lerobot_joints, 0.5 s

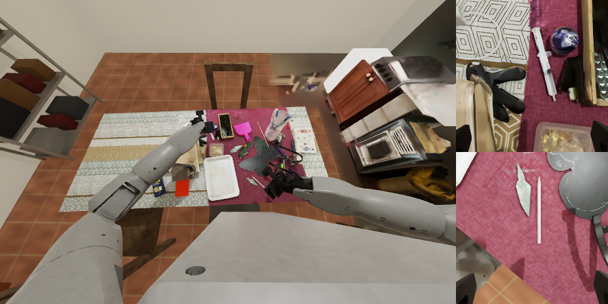R joints -22 -66 77 130 -75 -49 -38, 263 -167 200, 17 17 -97, 71 -71 0, 89. L joints 23 40 -46 -93 92 35 -57, 611 223 193, 47 6 -88, 14 -99 1, 89. Torso joints -127. Base. Head 0 68. Camera 163 62 904, 38 1 -93, 0 -100 0
{"right_j1.pos": -22.4, "right_j2.pos": -66.3, "right_j3.pos": 76.9, "right_j4.pos": 130.2, "right_j5.pos": -75.0, "right_j6.pos": -48.8, "right_j7.pos": -37.9, "right_grip.pos": 99, "left_j1.pos": 23.3, "left_j2.pos": 39.7, "left_j3.pos": -45.6, "left_j4.pos": -92.7, "left_j5.pos": 92.3, "left_j6.pos": 35.5, "left_j7.pos": -56.9, "left_grip.pos": 99, "t1.pos": -126.6, "forward.pos": 0.0, "left.pos": 0.0, "turn_left.pos": 0.0, "pan.pos": 0.0, "tilt.pos": 67.8}

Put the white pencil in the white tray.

{"right_j1.pos": -22.4, "right_j2.pos": -64.7, "right_j3.pos": 77.9, "right_j4.pos": 125.9, "right_j5.pos": -73.3, "right_j6.pos": -48.2, "right_j7.pos": -36.1, "right_grip.pos": 76, "left_j1.pos": 24.8, "left_j2.pos": 35.7, "left_j3.pos": -45.8, "left_j4.pos": -84.6, "left_j5.pos": 93.0, "left_j6.pos": 35.3, "left_j7.pos": -57.1, "left_grip.pos": 77, "t1.pos": -126.5, "forward.pos": 0.0, "left.pos": 0.0, "turn_left.pos": 0.0, "pan.pos": 0.0, "tilt.pos": 67.8}
